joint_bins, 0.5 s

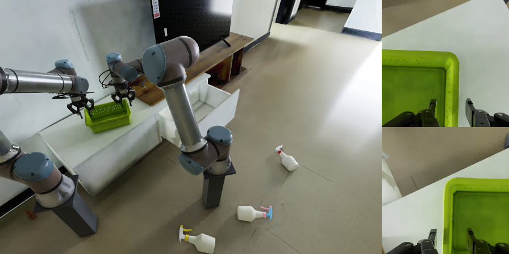R joints 121 -65 93 -118 -90 19, 466 51 529, 0 0 -100, -21 98 0, 44. L joints 61 -88 121 -118 -95 -40, 419 280 526, -12 -3 -99, -21 98 0, 44. Camera -603 -117 1314, 70 -16 -69, -22 -98 0

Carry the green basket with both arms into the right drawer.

128 130 129 125 128 128 129 128 130 130 125 128 128 128
